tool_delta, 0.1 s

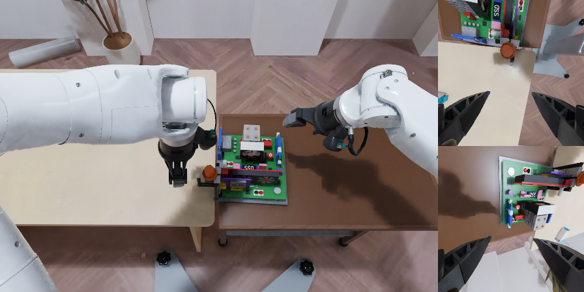R 218 630 438, -33 89 32, -94 -34 0, 84. L -102 628 320, -11 99 1, 9 2 -100, 84. Camera 814, 0 86 51, 100 0 0

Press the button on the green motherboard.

done
